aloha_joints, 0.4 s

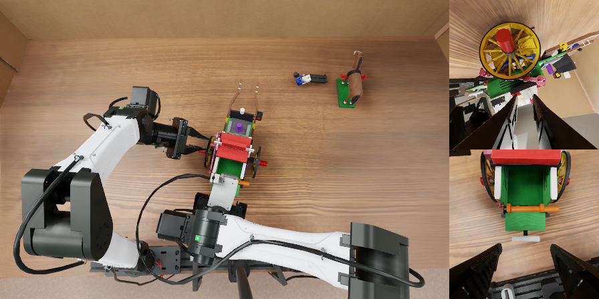R joints 79 100 71 -62 29 92, 143 33 120, 46 -12 -88, -24 -97 0, 76. L joints -6 100 61 -45 59 -72, 298 80 141, -2 -86 -50, 90 -23 36, 25. Camera 59 26 791, 32 0 -95, -2 -100 0
[-0.100, 1.752, 1.071, -0.792, 1.035, -1.259, 0.27, 1.377, 1.748, 1.241, -1.078, 0.499, 1.605, 0.83]

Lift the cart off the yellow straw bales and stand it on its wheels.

[-0.015, 1.743, 1.188, -1.059, 1.005, -1.070, 0.28, 1.374, 1.751, 1.250, -1.087, 0.494, 1.598, 0.84]
